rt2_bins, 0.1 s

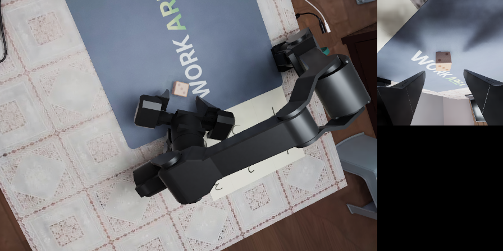R 283 -15 58, -33 -48 -81, 82 -57 0, 62. Camera 427 -85 748, -18 18 -97, -89 38 24

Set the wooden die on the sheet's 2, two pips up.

0 127 127 123 127 130 128 81
